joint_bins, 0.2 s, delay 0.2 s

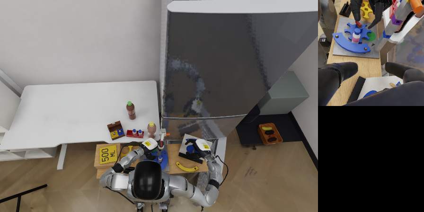R joints 24 -56 -18 17 0 -46 28, 262 -236 127, 13 74 -66, 96 7 27, 45, tips -19 93 191, -20 151 198, -18 100 111, -38 101 108, -57 105 101. L joints -5 35 -41 -15 46 2 -18, 246 -35 35, -19 -51 -84, 84 -53 14, 43, tips 10 93 193, 11 152 198, 12 102 112, 31 108 109, 50 113 101. Camera -126 -32 1278, 53 0 -85, 4 -100 2

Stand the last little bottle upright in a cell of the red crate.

128 128 128 128 128 128 128 124 128 128 128 128 128 128 128 128 128 128 128 128 128 128 128 128 127 127 129 129 128 129 129 128 128 128 128 128 128 128 128 128 128 128 128 128 128 128
